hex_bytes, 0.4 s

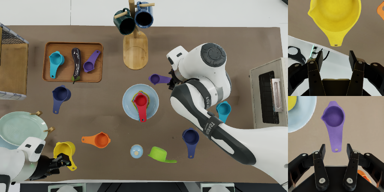R 130 701 165, -16 99 4, 16 -1 99, 54. L -341 651 -231, 23 91 -35, 84 -1 54, 55. Camera 753, 0 99 11, 100 0 0

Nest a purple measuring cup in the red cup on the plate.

7D38308268127F97826498008008008008008005FF
